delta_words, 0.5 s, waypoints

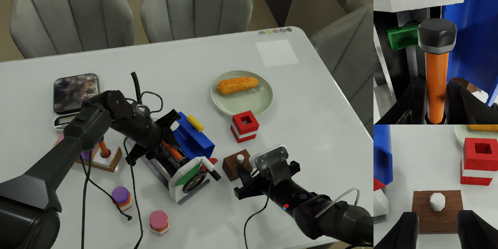R 152 653 341, -36 57 74, 90 0 43, 34. L -40 634 378, 54 84 7, 69 -49 53, 16. Camera 743, 0 82 58, 100 0 0

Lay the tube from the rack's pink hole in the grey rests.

R right 0 tipaway 0 open 1 L right 2 down 18 away 2 ccw 1 close 16
